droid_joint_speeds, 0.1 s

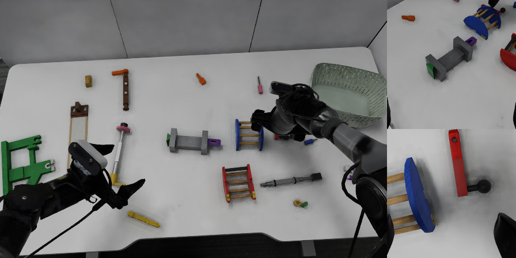R joints 19 109 -70 -10 47 41, 373 -203 83, 20 -4 -98, -29 -96 -2, 83. L joints -1 60 -28 -66 39 92, 248 166 202, 52 -60 -60, -75 -66 0, 100. Camera 14 11 861, 43 0 -90, -4 -100 -2

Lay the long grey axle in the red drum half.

[-0.70, -0.11, 0.09, 0.49, 0.42, 0.00, 0.16, 0.00, 0.00, 0.00, 0.00, 0.00, 0.00, 0.00]
